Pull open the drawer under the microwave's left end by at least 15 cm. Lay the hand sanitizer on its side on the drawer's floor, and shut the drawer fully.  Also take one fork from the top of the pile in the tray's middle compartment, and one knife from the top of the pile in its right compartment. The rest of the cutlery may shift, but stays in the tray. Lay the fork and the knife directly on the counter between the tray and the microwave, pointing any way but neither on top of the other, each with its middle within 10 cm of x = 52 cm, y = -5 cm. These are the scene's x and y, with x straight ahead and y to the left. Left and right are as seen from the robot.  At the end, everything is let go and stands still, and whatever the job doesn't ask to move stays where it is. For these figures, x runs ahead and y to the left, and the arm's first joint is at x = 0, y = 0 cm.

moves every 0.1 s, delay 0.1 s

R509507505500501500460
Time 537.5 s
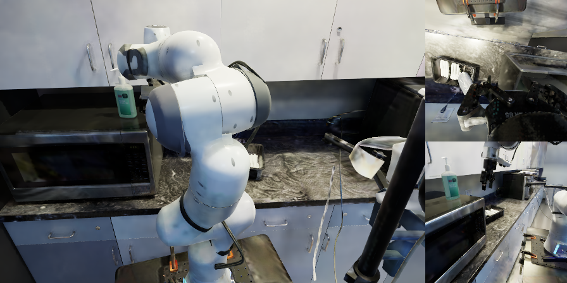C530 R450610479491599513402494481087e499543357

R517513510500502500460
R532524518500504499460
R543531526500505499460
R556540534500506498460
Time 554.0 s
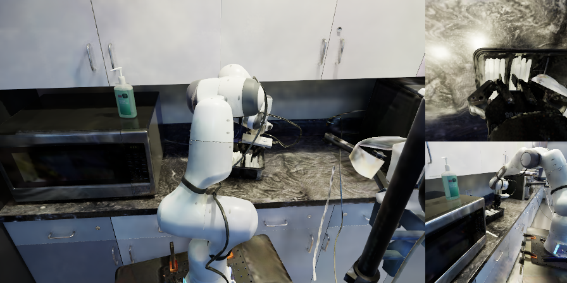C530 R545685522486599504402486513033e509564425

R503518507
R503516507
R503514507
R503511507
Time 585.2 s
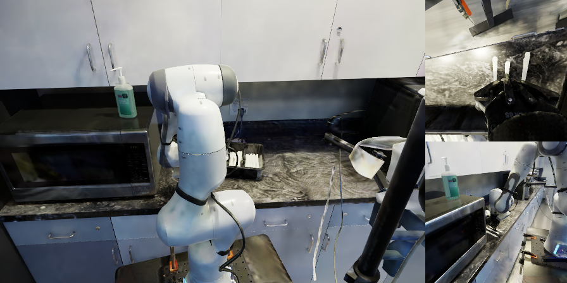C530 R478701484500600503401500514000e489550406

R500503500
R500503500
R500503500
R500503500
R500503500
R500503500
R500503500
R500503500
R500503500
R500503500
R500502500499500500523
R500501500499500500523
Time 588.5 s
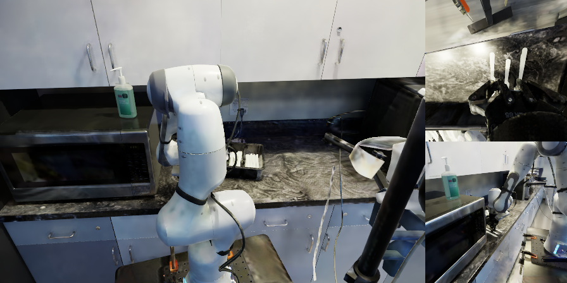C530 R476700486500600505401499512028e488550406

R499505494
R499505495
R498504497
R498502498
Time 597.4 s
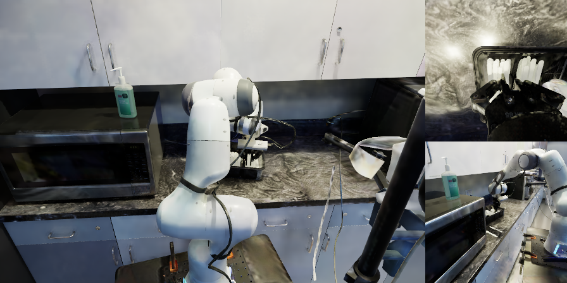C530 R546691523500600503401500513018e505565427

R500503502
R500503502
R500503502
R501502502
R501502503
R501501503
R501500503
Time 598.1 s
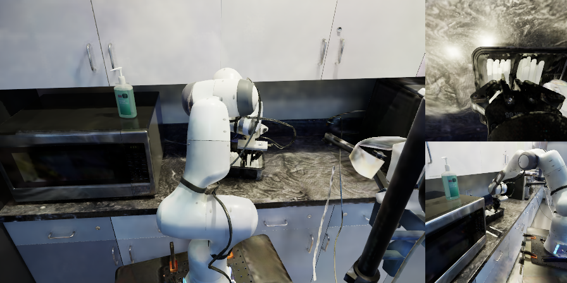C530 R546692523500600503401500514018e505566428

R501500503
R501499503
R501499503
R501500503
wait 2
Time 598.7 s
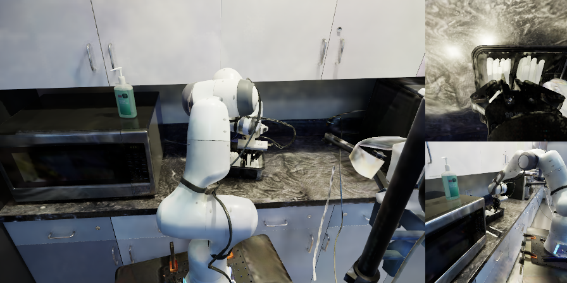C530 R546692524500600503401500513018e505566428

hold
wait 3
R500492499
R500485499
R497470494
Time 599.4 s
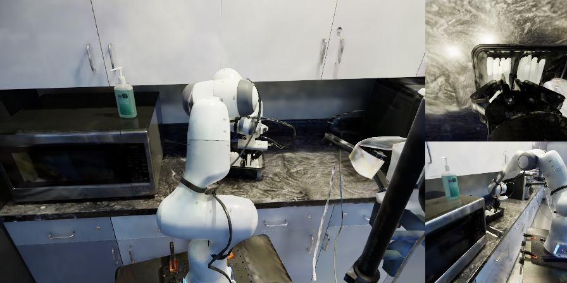C530 R547692524500600503401500513018e505566428

R494457488
R482446472499500500508
R472441458498500499508
R451455442497500499505
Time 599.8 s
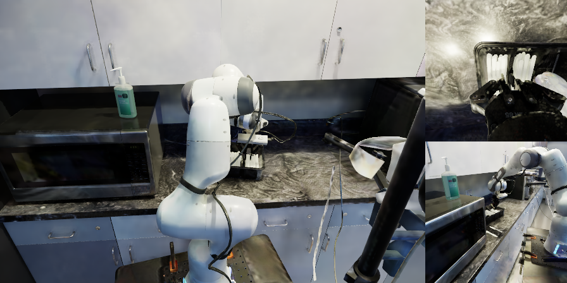C530 R544680524499600505401498512027e504561422

R433471431497501499500
R420487426497502498500
R416496425497502498500
R417499427499502498500
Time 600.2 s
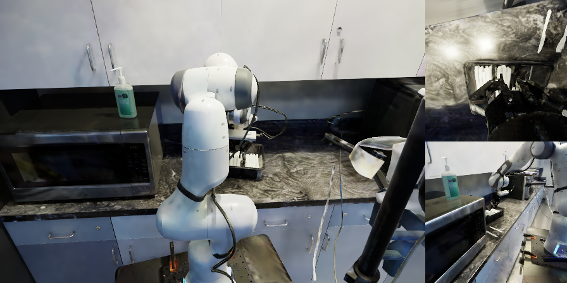C530 R526674512498600502401498511027e500552409

R419499429501502498500
R421499431502502498500
R422498432502502498500
R423498433502502498500
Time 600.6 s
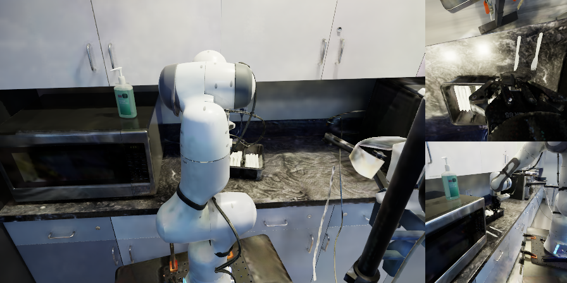C530 R497675494498600500401498511027e496545394

R424498434502502498500
R428504437502502498500
R432511440502503498500
R450530451502503498500
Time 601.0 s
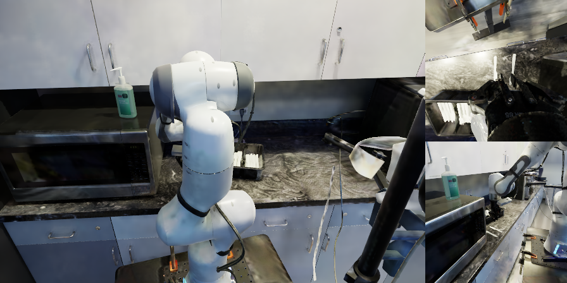C530 R475676480498600499401498511027e495543385

R467547462502502498500
R485556475502502498500
R496561485501503498500
R500551491500503498500
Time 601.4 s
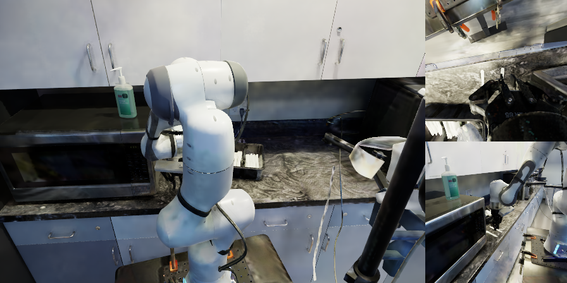C530 R463689469499600500401499511027e491544388

R501539494
R500527496
R499519498
R498513499
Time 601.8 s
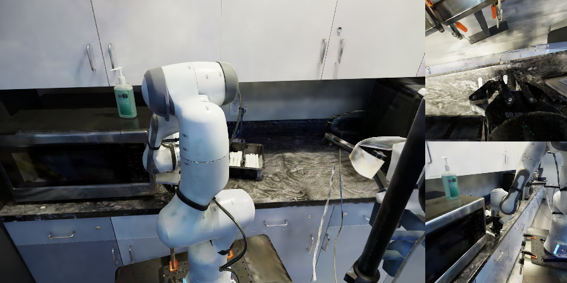C530 R464699468500600499401500512027e488546397

R498510499
R498507498
R499505498
R499503497
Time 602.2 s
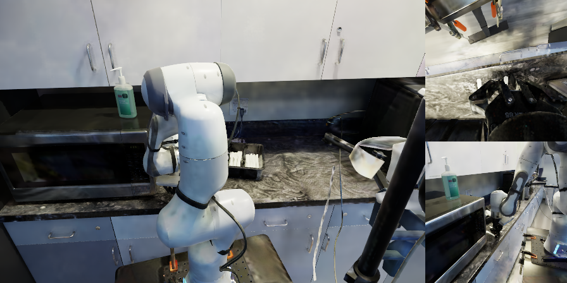C530 R464701469500600499401500512027e487547399

R499502497
R499502497
R499502497
R499502497
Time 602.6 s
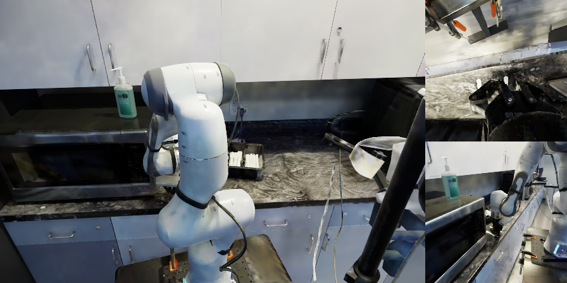C530 R464701469500600500401500513027e487547399

R499502496
R500502497
R502501497
R503500498
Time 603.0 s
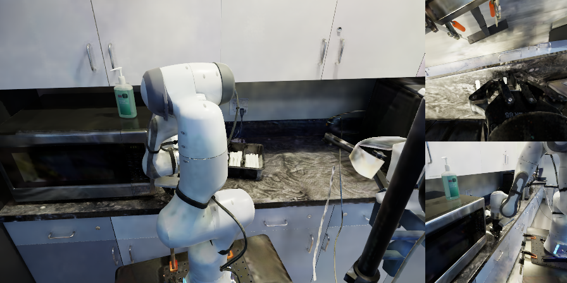C530 R463702468500600500401500514027e487548399

R503499499
R502499500
hold
hold
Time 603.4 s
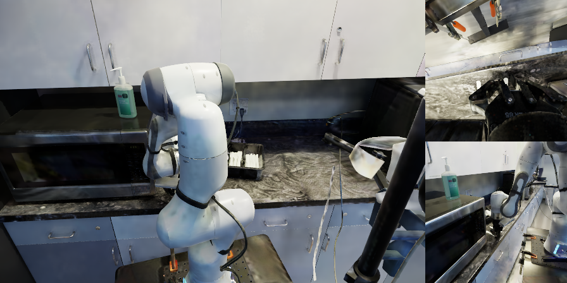C530 R463702468501600500401500514027e487548399

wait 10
R501498498
R501498496
R501499496500499500473
R501499497500499500473
R500500498500499500477
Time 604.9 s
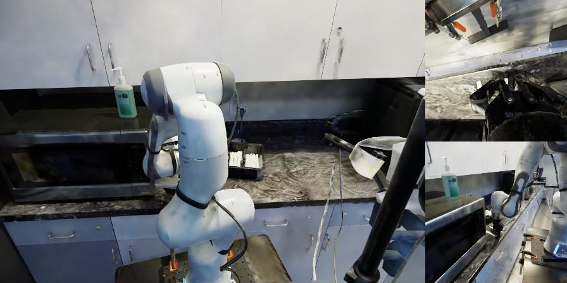C530 R463702467500600500401500514018e487547399

R500500499500499500486
R500500500500500500488
R500500500500500500488
R500500500500500500488
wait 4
R500496500
R500493500
R501486500
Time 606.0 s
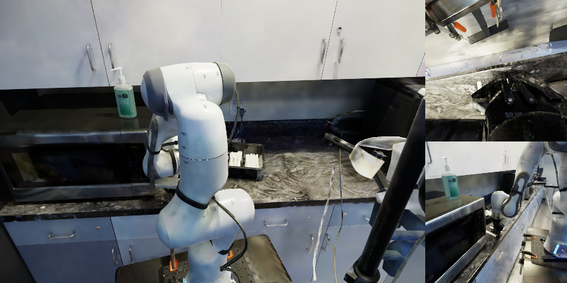C530 R463701467500600501401500514012e487547398

R503481499
R513482499
R522486499
R529493499
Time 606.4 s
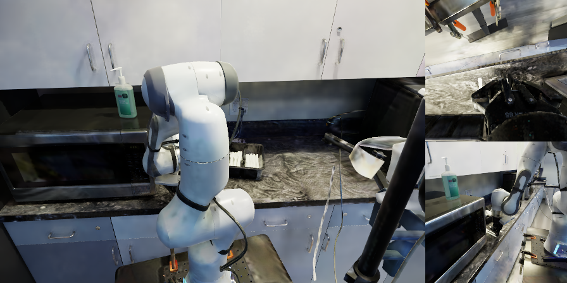C530 R464697469500600503401499514012e489546395

R532500499
R525507498
R517512498
R509515499
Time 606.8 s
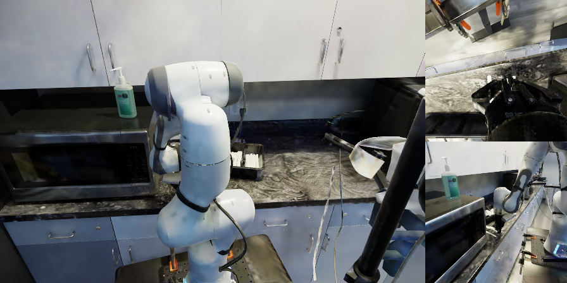C530 R472697469500600502401500514012e491545393

R504517500
R503517502
R503517503
R502514504
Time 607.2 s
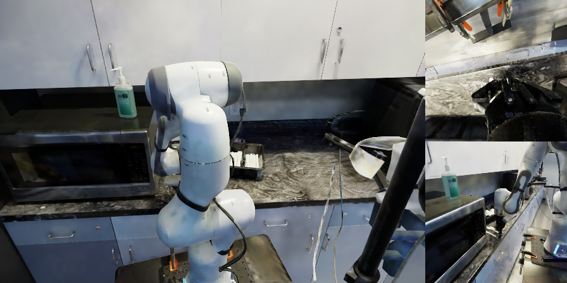C530 R473699467501600501401500514012e490546395

R502511504
R502508505
R502507505
R501506505
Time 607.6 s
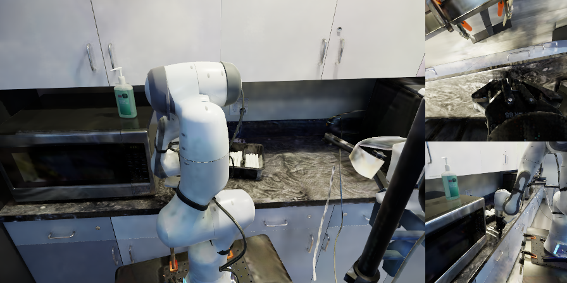C530 R473701467501600501401501514012e490546397

R501506505
R501506505
R500505505
R499503504
R497502502
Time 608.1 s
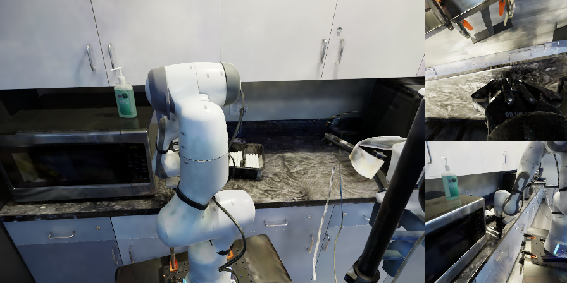C530 R474702468501600501401501513012e490547398

R497501500
R498501499
R499501498
R499501498
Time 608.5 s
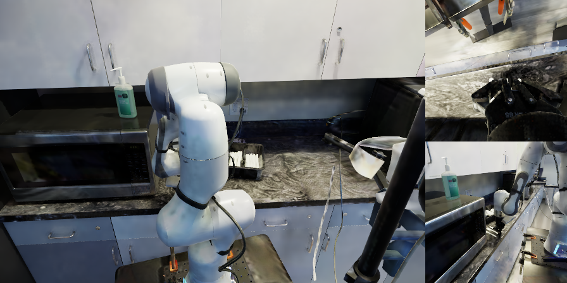C530 R473702469501600501401501513012e489547399

R499501498
R499501498500500500514
R499501498500500500514
R499501498500500500513
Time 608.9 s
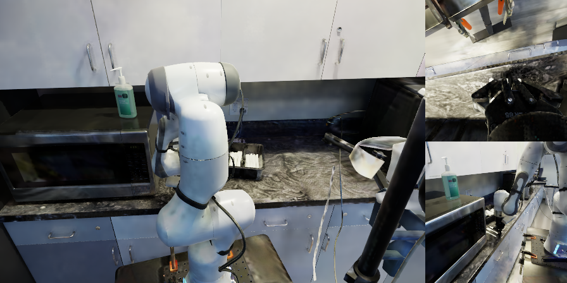C530 R473702469500600501401500514016e489547399

R500500500500500500505
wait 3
R500494500
R500487500
R497478505
R494469510
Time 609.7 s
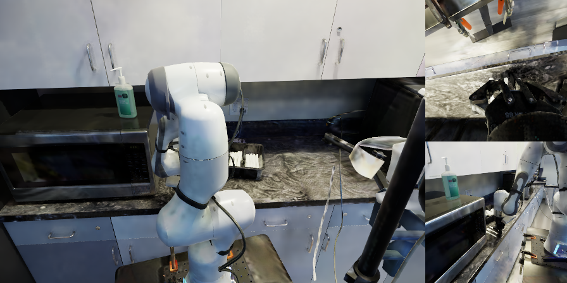C530 R473702469500600501401500513025e489547399

R486470521501500500500
R480475530
R480489529
R481501525500501499500
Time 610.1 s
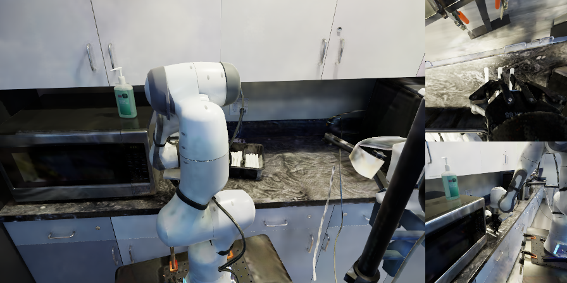C530 R469696477499600504401499512025e489547398

R487511515
R492517507498503498500
R495516504499503499500
R497513503500503499500
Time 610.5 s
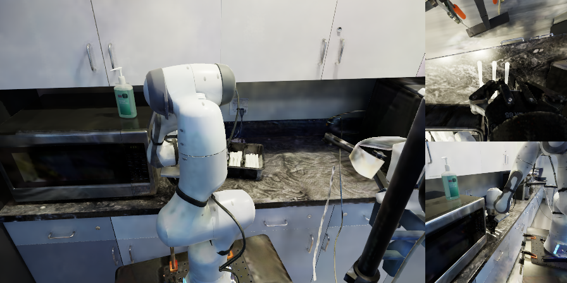C530 R466699481500600503401500511025e487549403

R497508503
R497504503501503499500
R497501503501503500500
R497501502501503500500
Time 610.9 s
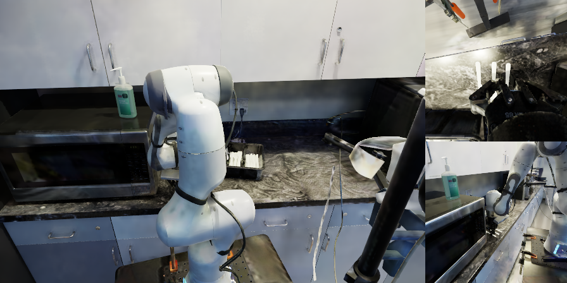C530 R466702482500600502401500511025e486551406

R497501501
R497501501
R497501501
R497501501
R498501501
R498501501
R498501501
R498501500
R498501500
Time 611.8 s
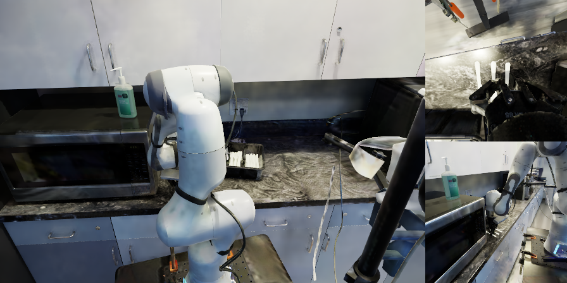C530 R466702482500600503401500512025e486551406

R498501500
R498501500
hold
hold
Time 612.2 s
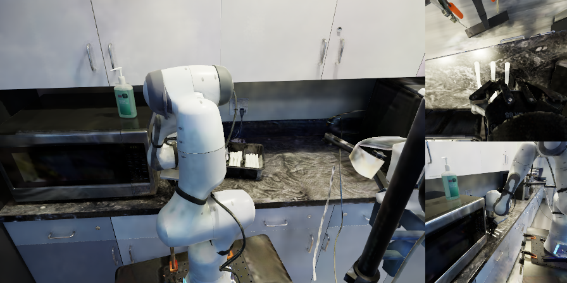C530 R466702482500600503401499513025e486551406

hold
hold
hold
hold
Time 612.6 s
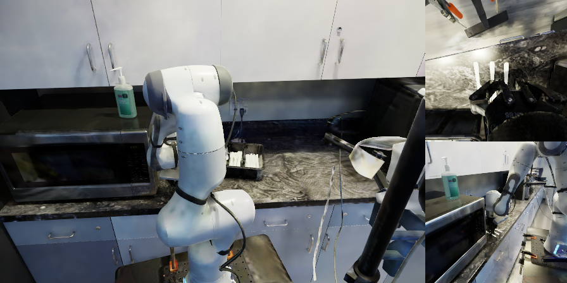C530 R465702482500600503401499514026e486551406

hold
hold
R501501499500499499474
R501502499500499499474
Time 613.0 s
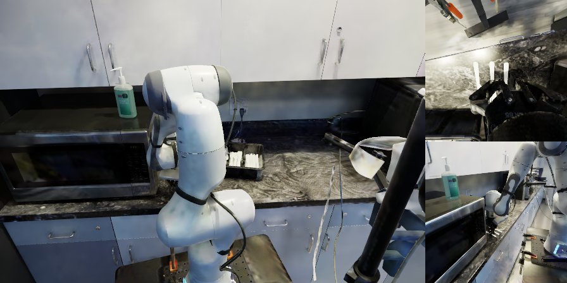C530 R465702482500600503401499514024e486551406

R501502499500499499478
R503501499500500499486
R504501499500500499486
R504501499500500499486
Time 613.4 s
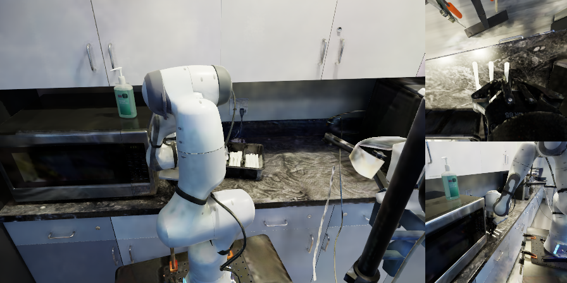C530 R464702482500600503401499514014e485551406

R504501499
R504501499
R504501499
R504501499
R504501499
R504501499
R503489498
R503478497
R503457495
R503437493
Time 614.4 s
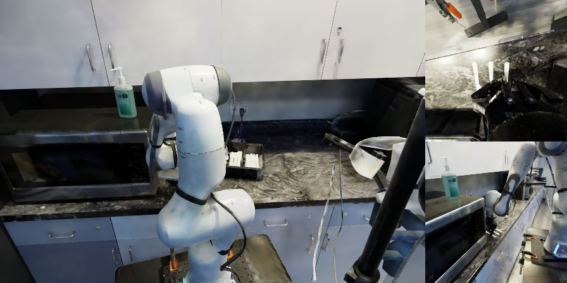C530 R464701482500600503401499514014e486550405

R513415497
R524402500
R547417513
R567437524
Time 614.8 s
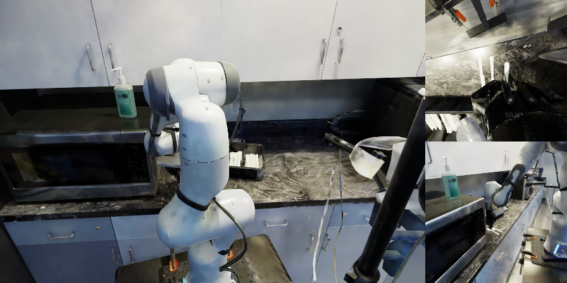C530 R465684485500600504401499515014e490546395

R582463534
R588480540499497499490
R586489544498496499490
R581493547498496499490
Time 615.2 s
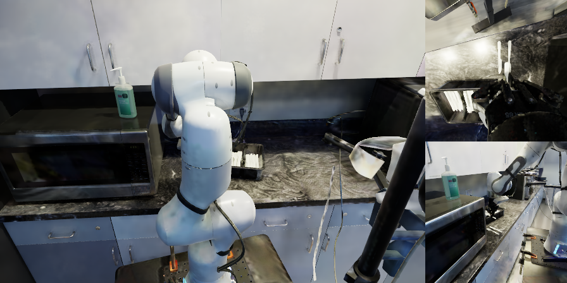C530 R488673495501600506401500517014e495545392

R577493549498496500490
R575493551498497501490
R572496550497497502490
R569500550497497502490
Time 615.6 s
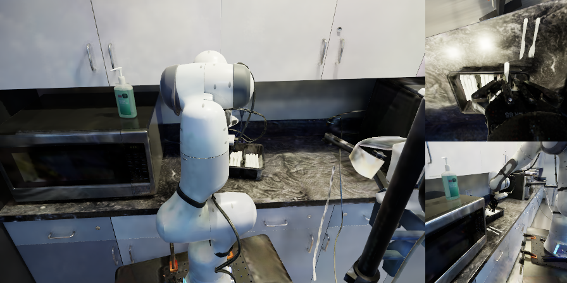C530 R512673509503600507401502516014e497549403

R552512544497496502490
R537523538497496503490
R519526527497497503490
R509524518497497503490
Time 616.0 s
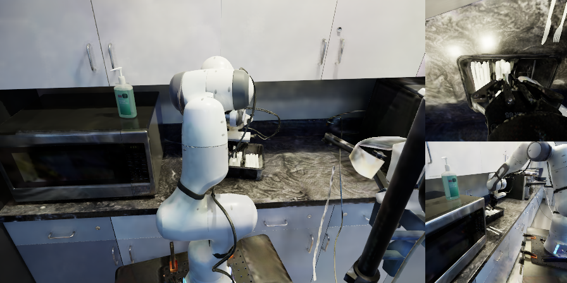C530 R529681522504600504401503516014e499557418

R503515512498497503490
R501506508500497504490
R501499506501497504490
R502495505502497504490
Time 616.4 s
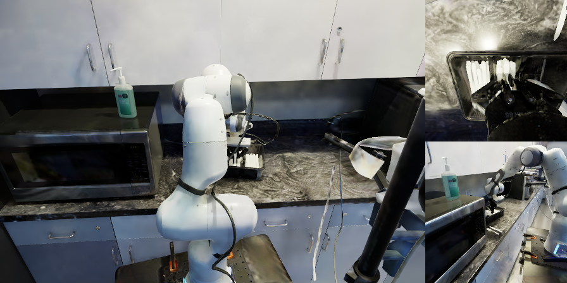C530 R530688524504600502401504515014e499562424

R502496503502498504490
R501497503501498504490
R501497503501498504490
R501497503501498504490
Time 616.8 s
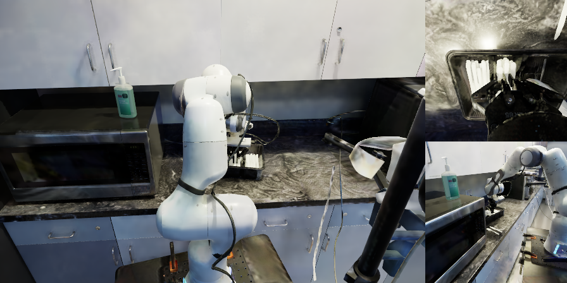C530 R530689524504600502401503515014e499562425

R501497502501498504490
R501497502501498503490
R501497502501497503490
R501497502501497503490
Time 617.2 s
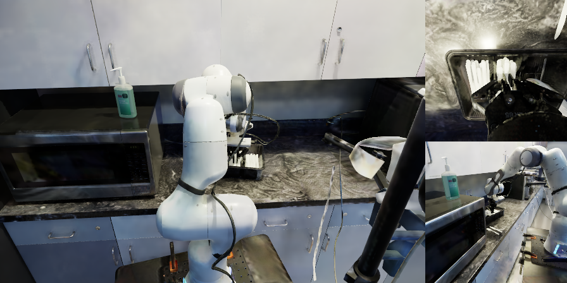C530 R530689524504600502401503515014e499562425

R501496502501497503490
R501496502501498503490
R501496502501498503514
R501496502501498503506
R501496501501499502506
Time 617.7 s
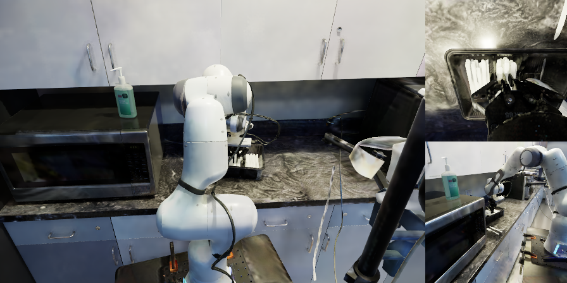C530 R530689525502600502401502514017e500562425

R501497500
R500497500
R499497500
R499497500
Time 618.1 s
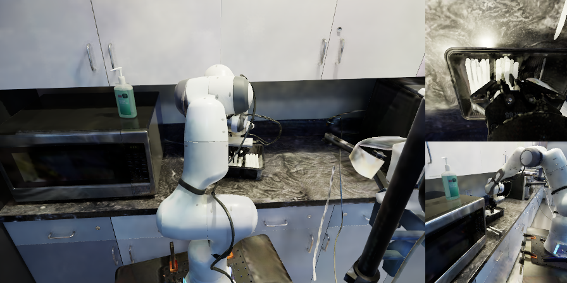C530 R530689525501600503401501513019e501562425

R499497500
R500497500
R500497499
R500497499
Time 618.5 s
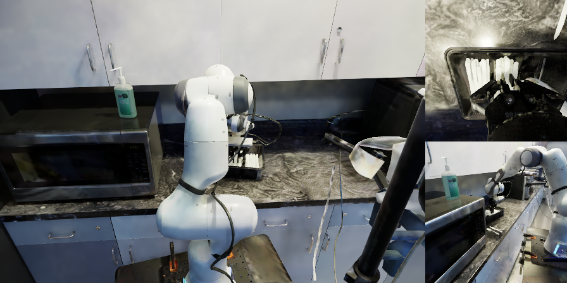C530 R530688525501600503401501513019e501562425

R500497499
R500497499
R499498499
R499498498
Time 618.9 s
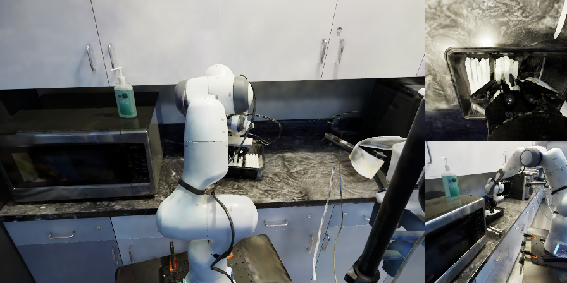C530 R530688525501600503401501513019e501562425

R499498498
R499498498
R499499498
R499500498
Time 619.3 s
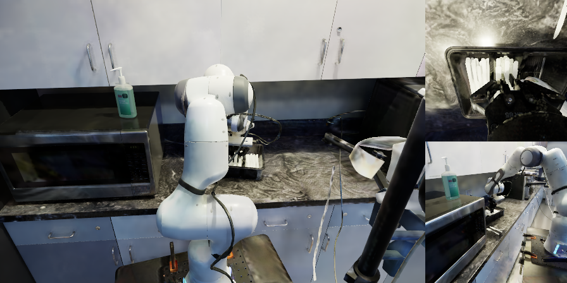C530 R530688525501600503401500513019e501562425

R499500497
R499501497
R499501497
R499500497
R500500498
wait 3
R500493499
R500487499
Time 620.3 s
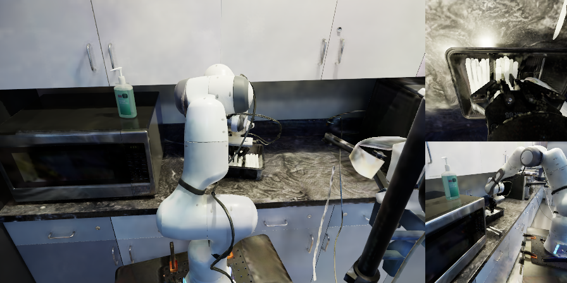C530 R530688525501600503401500513019e501561424

R497475495
R495465490501500500500
R484460476502500499516
R474460463504500499516
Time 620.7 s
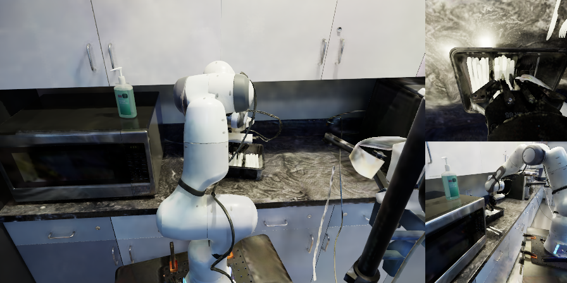C530 R529681525500600505401499513021e500559420

R456472452504500498512
R442484448505500497500
R433494448507500497500
R429500449508500497500
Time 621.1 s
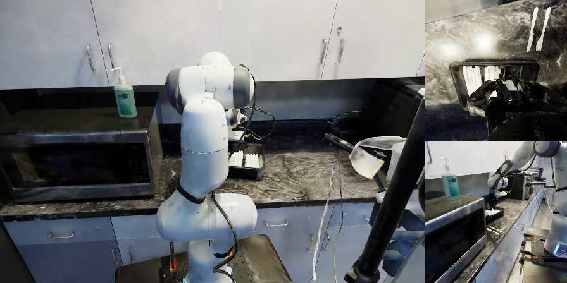C530 R515673513499600507401498513036e498550406

R429501450508501497500
R431500452509501497500
R437498457509501497500
R442497462509500498500
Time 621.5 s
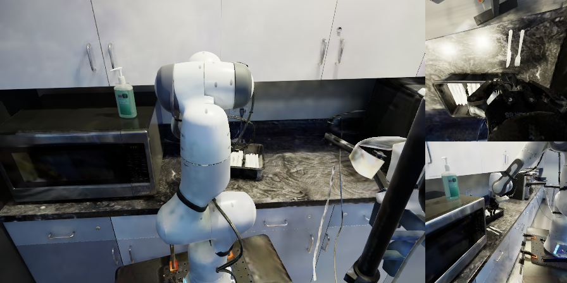C530 R489675496502599513401500513036e496545391

R455496471508500499500
R465496479507501499500
R481496491506501499500
R492496499505501499500
